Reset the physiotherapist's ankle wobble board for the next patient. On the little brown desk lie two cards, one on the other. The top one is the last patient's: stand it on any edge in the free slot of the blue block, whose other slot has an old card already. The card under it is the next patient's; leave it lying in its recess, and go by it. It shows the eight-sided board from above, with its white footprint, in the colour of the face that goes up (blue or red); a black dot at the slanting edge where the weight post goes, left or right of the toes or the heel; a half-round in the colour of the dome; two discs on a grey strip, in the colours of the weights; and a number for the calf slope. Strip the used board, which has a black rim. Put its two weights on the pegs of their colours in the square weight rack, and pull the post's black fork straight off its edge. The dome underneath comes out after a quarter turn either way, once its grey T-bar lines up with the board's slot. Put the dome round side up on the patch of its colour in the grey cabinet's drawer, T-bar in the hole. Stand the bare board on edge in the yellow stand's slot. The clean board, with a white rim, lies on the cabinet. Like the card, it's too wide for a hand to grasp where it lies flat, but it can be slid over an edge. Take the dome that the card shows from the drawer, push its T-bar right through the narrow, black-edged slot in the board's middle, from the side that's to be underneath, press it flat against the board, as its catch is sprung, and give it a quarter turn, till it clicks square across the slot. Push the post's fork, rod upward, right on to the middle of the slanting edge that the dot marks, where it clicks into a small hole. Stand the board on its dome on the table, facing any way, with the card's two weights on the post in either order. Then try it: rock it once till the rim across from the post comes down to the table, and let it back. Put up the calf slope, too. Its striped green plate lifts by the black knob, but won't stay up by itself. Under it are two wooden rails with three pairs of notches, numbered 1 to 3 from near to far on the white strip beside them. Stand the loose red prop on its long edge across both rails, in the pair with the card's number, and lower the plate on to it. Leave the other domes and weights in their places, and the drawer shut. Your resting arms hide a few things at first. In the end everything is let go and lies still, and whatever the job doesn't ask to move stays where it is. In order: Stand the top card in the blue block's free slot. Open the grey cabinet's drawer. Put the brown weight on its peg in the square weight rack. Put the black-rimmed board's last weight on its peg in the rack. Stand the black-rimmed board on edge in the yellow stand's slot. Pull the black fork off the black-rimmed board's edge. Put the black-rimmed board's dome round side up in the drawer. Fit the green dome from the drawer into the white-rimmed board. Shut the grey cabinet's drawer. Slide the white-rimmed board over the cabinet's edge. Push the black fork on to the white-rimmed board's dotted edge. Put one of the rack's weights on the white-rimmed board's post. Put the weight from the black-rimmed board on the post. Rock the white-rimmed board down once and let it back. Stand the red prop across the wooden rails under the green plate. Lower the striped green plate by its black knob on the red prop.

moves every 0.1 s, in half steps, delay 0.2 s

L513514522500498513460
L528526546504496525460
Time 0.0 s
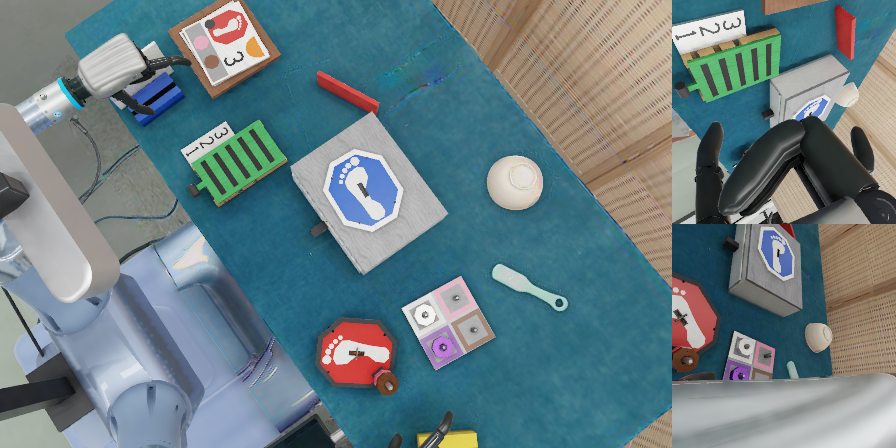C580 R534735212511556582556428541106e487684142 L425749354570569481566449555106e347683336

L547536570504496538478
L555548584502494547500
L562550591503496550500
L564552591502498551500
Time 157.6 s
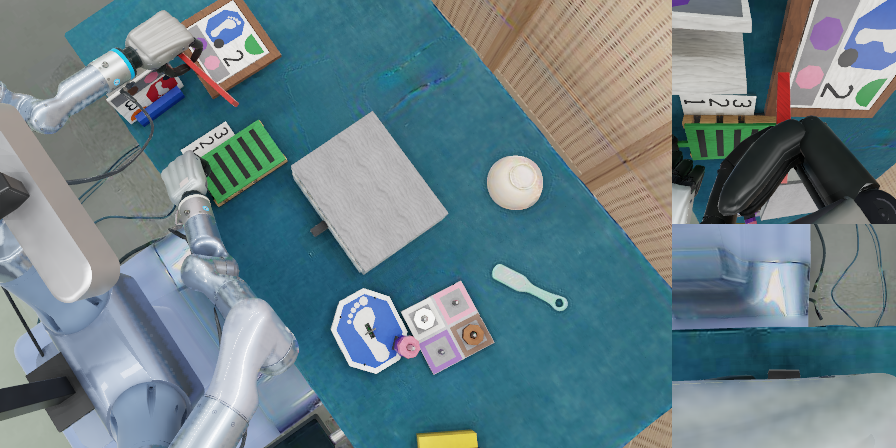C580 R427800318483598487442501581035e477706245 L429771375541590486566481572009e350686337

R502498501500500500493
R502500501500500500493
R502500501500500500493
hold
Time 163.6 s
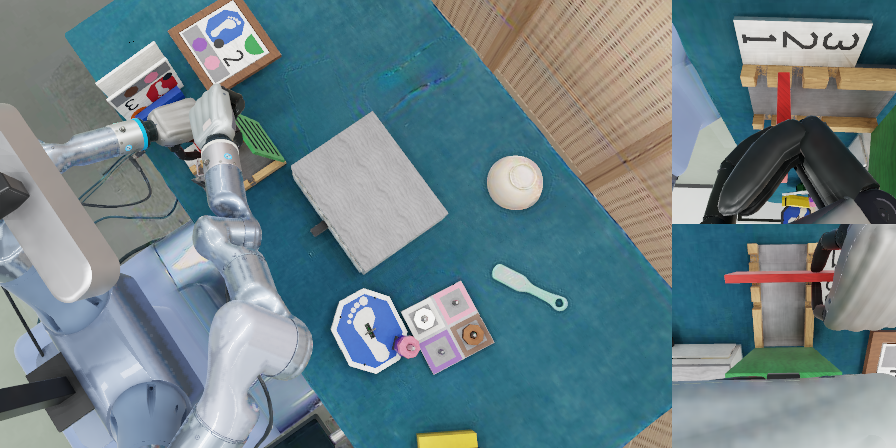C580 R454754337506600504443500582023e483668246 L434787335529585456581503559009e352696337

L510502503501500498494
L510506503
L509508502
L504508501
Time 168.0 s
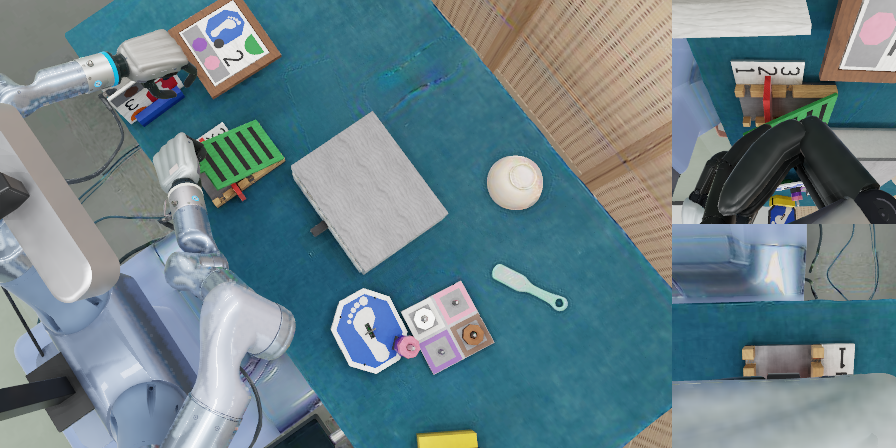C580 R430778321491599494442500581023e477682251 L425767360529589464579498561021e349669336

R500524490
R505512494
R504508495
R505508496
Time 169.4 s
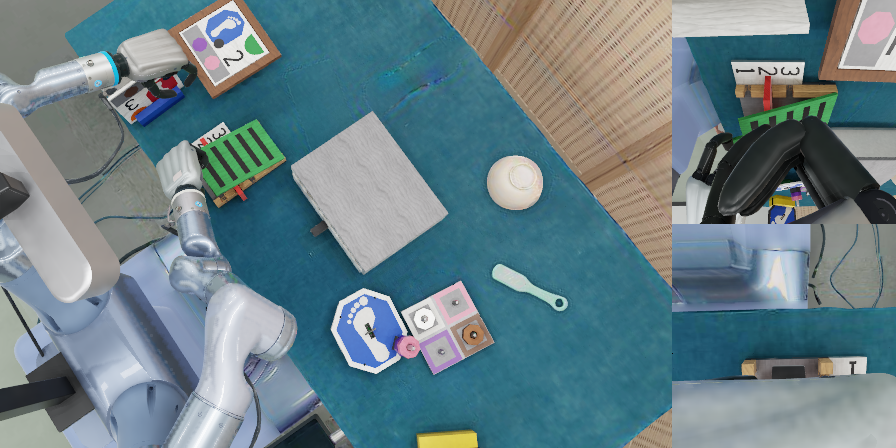C580 R430783319490599492442501581040e477687250 L426767360529589464579498561021e349669336

R497498500
R496474499
R496450502
R496442505504500498500
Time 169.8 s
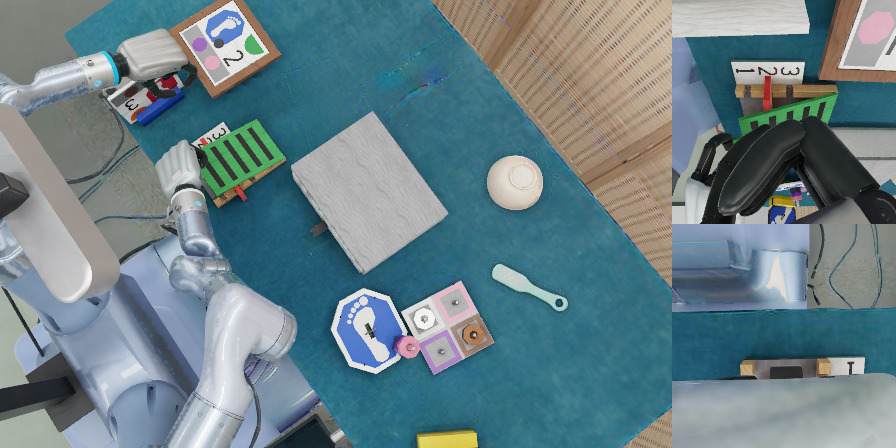C580 R429783319489599492442500581040e477686250 L426767361529589464579498561021e349669336

R496448502504498498500
R488460493503494492500
R486464489502492487500
R479468484505490484500
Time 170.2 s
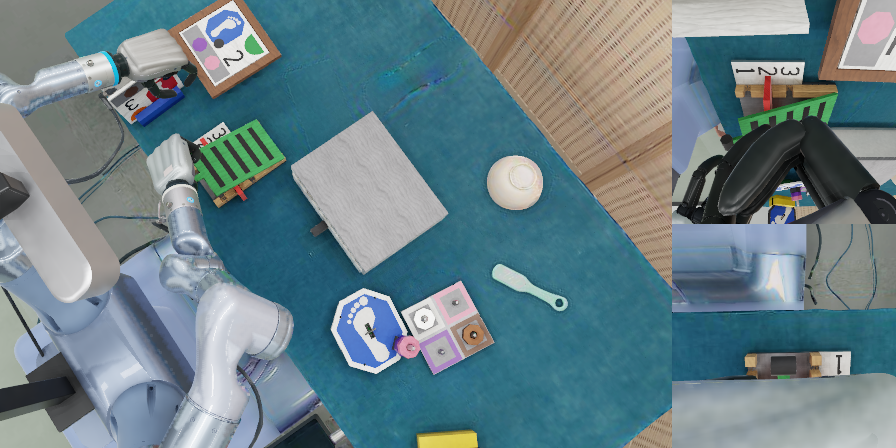C580 R429773319490599493441500581040e476676251 L426767361529589464579498561021e349669336

R482468487505490484500
R489480492503494490500
R498492499
R504500498
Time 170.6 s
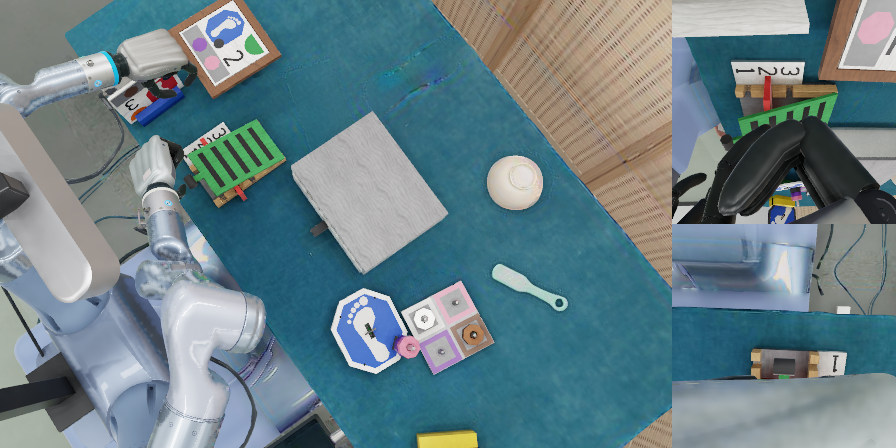C580 R425766317500600496437503577040e470668252 L426767361529589464579498561021e349669336

R503502500
hold
hold
hold
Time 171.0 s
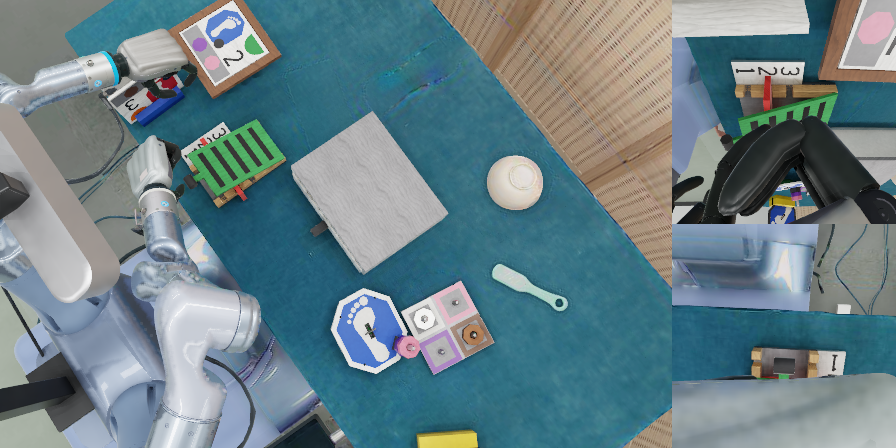C580 R424766317501600496436504577040e469667253 L426767361529589464579498561021e349669336

hold
hold
hold
hold
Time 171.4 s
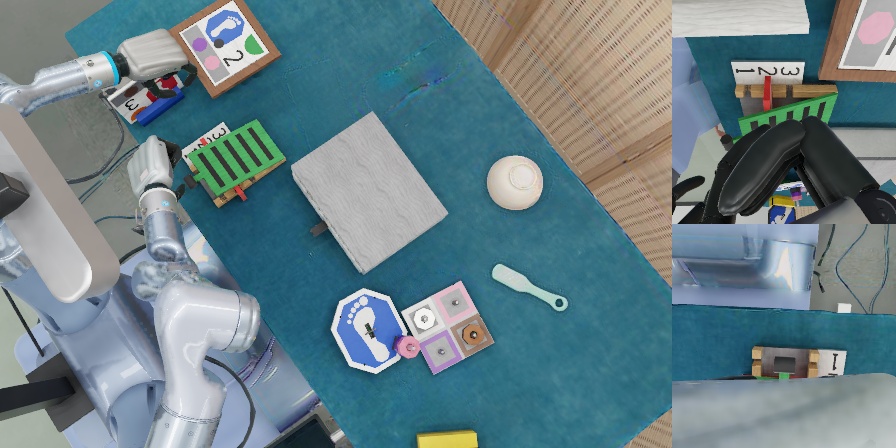C580 R425766317501600496437504577040e469667253 L426767361529589464579498561021e349669336

hold
hold
hold
hold
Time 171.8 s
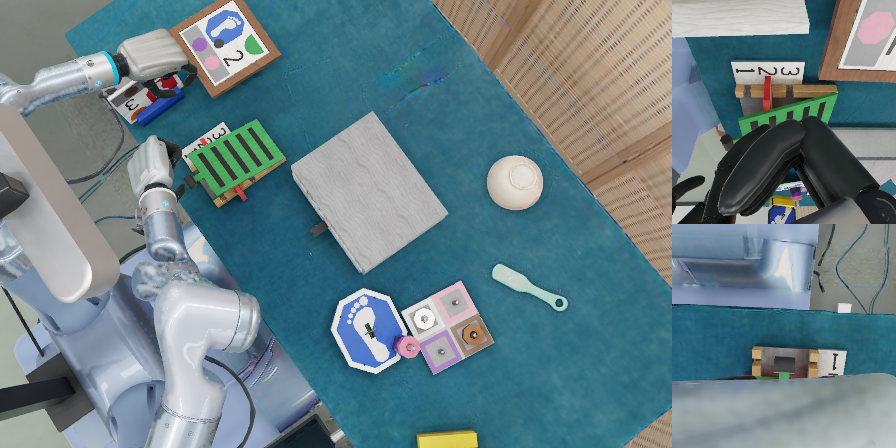C580 R425766317501600496437504577041e469667253 L426767361529589464579498561021e349669336

hold
hold
hold
hold
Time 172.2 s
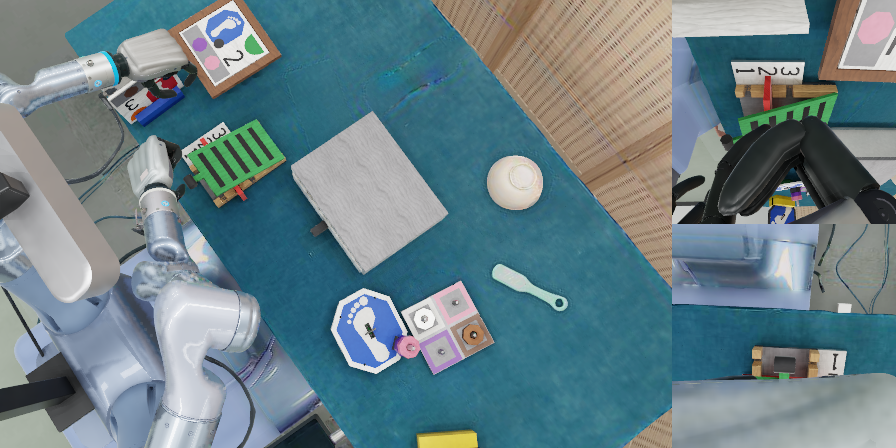C580 R425766317501600496437504577041e469667253 L426767361529589464579498561021e349669336

done
